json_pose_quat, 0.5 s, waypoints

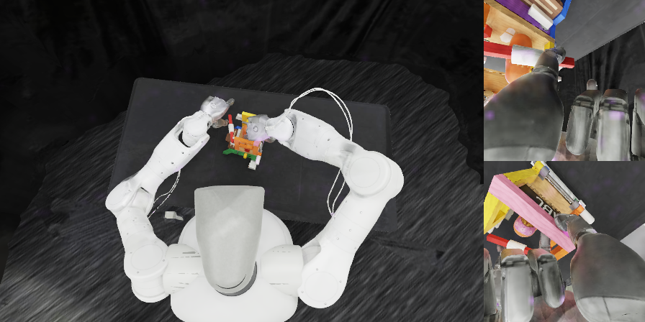R 474 -78 221, 32 -9 -94, -27 -96 0, 17, tips -42 -83 196, -41 -107 197, -24 -78 98, -3 -82 92, 18 -87 80. L 583 49 194, 34 -20 -92, 90 -20 38, 56, tips -51 61 200, -50 128 200, -25 75 101, -5 78 96, 15 80 86. Camera 42 -27 1288, 30 1 -96, 2 -100 -1
{"right": {"position": [0.474, -0.078, 0.221], "rotation": [0.023, 0.976, -0.136, 0.169], "gripper": 0.017, "thumb": [-0.042, -0.083, 0.196], "index": [-0.041, -0.107, 0.197], "middle": [-0.024, -0.078, 0.098], "ring": [-0.003, -0.082, 0.092], "little": [0.018, -0.087, 0.080]}, "left": {"position": [0.583, 0.049, 0.194], "rotation": [0.190, 0.770, 0.605, 0.073], "gripper": 0.056, "thumb": [-0.051, 0.061, 0.200], "index": [-0.050, 0.128, 0.200], "middle": [-0.025, 0.075, 0.101], "ring": [-0.005, 0.078, 0.096], "little": [0.015, 0.080, 0.086]}}

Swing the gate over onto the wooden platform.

{"right": {"gripper": 0.000, "thumb": [-0.042, -0.082, 0.196]}, "left": {"position": [0.586, 0.033, 0.196], "rotation": [0.188, 0.770, 0.606, 0.074], "gripper": 0.059, "index": [-0.050, 0.127, 0.200], "little": [0.015, 0.081, 0.086]}}
